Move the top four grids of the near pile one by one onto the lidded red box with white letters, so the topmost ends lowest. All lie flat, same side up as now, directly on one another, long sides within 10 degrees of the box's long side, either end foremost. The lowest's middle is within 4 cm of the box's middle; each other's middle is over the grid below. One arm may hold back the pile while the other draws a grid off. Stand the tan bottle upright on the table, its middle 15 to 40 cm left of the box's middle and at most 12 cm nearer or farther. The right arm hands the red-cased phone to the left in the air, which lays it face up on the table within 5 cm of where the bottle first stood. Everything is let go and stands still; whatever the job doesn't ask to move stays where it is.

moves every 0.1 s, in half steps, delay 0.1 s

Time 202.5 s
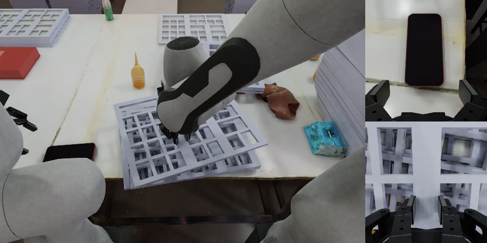C548 R499647360500600500593500536027e562510296 L379652361549587505511500401085e417513307

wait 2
R507500525500506500490
R514500550500510500490
R520500569500512498490
R519502565500510498490
R515498560500510500490
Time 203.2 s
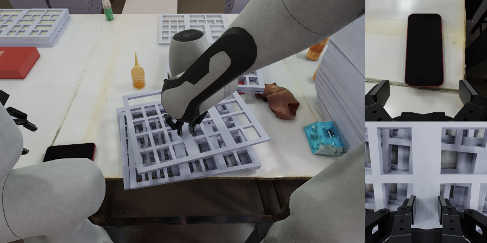C548 R502647370500600500596500529027e562511301 L379652361549587505511500401085e417513307

R517498562500512500490
R519500565500512500490
R517502564500512498490
R515500562500512500490
R517498562500512500490
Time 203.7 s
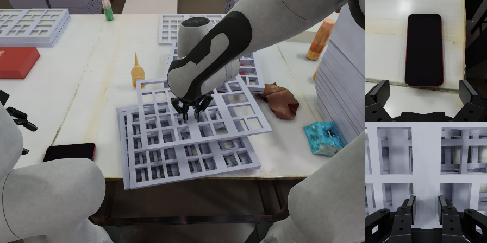C548 R507647387500600501598500518027e561513311 L379652361549587505511500401085e417513307

R519498563500512500490
R519500563500512498490
R515500564500512498490
R515500564500510500490
R517498564500510500490
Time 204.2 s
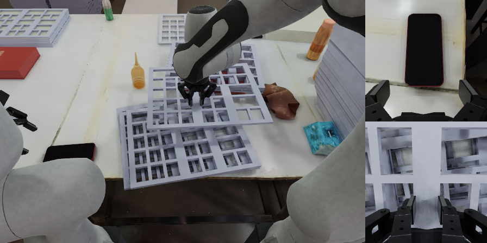C548 R512647403501600501600499507027e561516320 L379652361549587505511500401085e417513307

R517498564500512500490
R513498564500512498490
R511500564500512498490
R511500566498512500490
R511498566498510500490
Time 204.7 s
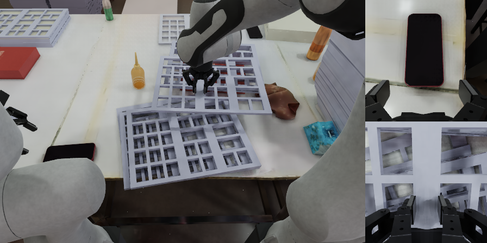C548 R517647420501600502600499496027e560521330 L379652361549587505511500401085e417513307

R508498567
R507498565
R509500565
R511500566
R509498565
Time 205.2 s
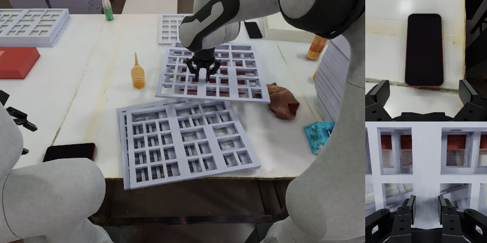C548 R520647438501600501600499492027e560528341 L379652361549587505511500401085e417513307

R507498565
R508498567
R510500568
R508500567
R507500561
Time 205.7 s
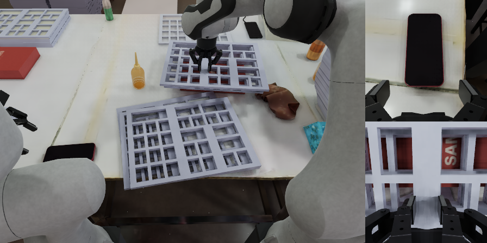C548 R523647455501600501600499492027e559538350 L379652361549587505511500401085e417513307

R502500538
R501508528
R501512526
R503516530
R503514527
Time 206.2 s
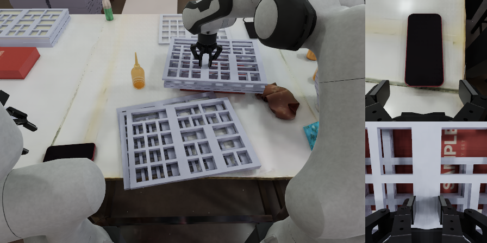C548 R525650465502600501600499492027e559547357 L379652361549587505511500401085e417513307

R499504512
R497502506
R498508504
R499512506
R499514508
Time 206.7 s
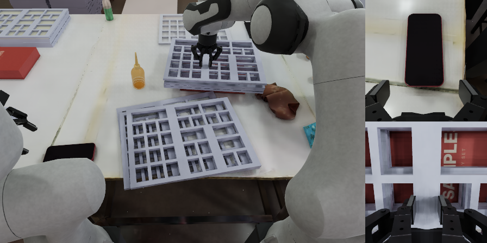C548 R525652468502600501600498492027e559551359 L379652361549587505511500401085e417513307

R499510508
R497508506
R498504504502500500528
R498504502502500500528
R498502500500500500527
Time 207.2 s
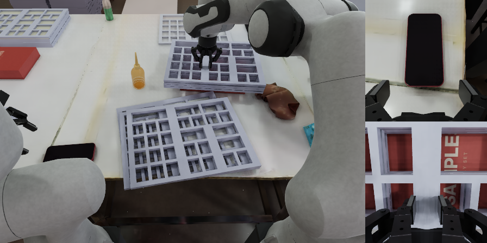C548 R525655469502600501600498492028e558553360 L379652361549587505511500401085e417513307

R498500498500500500525
R498498500500500500516
R498498500500500502507
hold
hold
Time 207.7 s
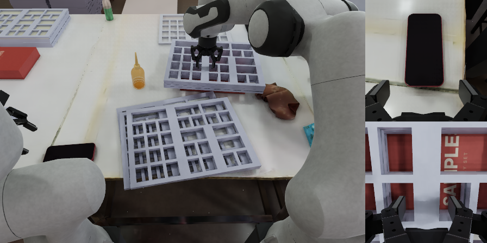C548 R525655469501600501600499492054e559553360 L379652361549587505511500401085e417513307

hold
hold
R498470496
R499440494
R501414474
R501414458
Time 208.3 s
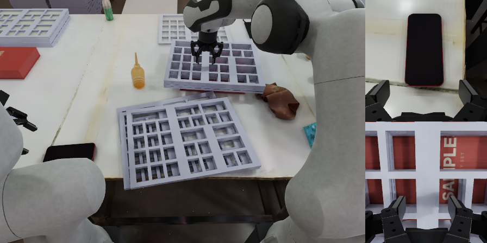C548 R525647468501600501600499492054e559549358 L379652361549587505511500401085e417513307

R502428448500500500531
R502432452500500500531
R503462472500500500527
R503492492498500500518
R502514504498500500509
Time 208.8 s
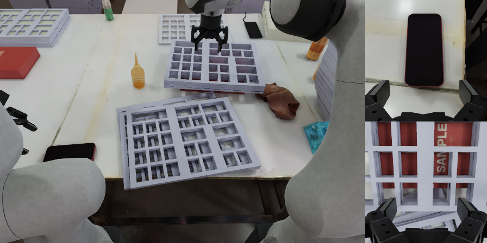C548 R525630459501600502600499493081e561535348 L379652361549587505511500401085e417513307

R500508504
R498494502
R498494500
R500504498
R502504500
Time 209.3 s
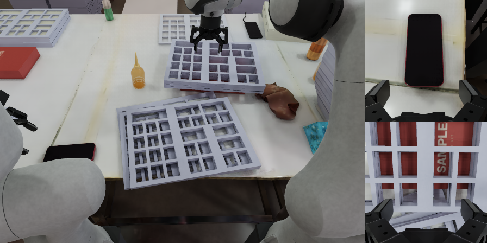C548 R525631459501600501600499493085e561536349 L379652361549587505511500401085e417513307

hold
hold
hold
hold
hold
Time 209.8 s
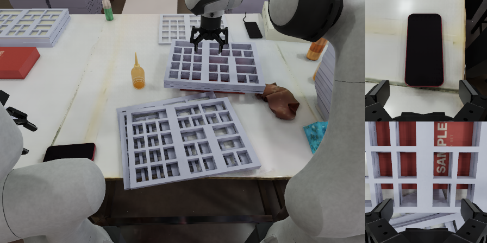C548 R525631459501600501600499493085e561536349 L379652361549587505511500401085e417513307

hold
hold
hold
hold
hold
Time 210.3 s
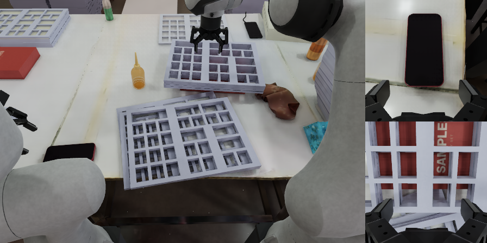C548 R525631459501600501600499493085e561536349 L379652361549587505511500401085e417513307

hold
hold
hold
hold
hold
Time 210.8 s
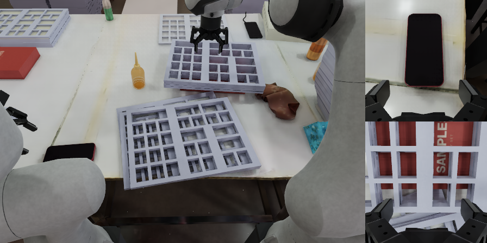C548 R525631459501600501600499493085e561536349 L379652361549587505511500401085e417513307

done
